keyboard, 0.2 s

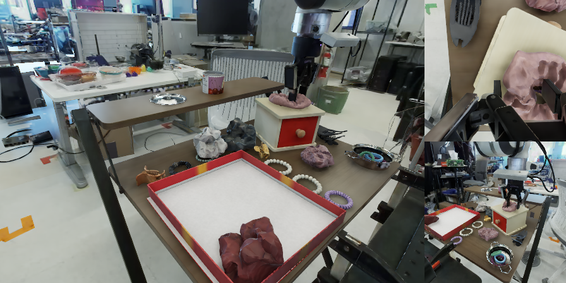R 257 205 698, 1 100 -3, -75 -1 -67, 52. Camera 336, 2 46 89, 100 -4 0

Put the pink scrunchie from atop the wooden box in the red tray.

-
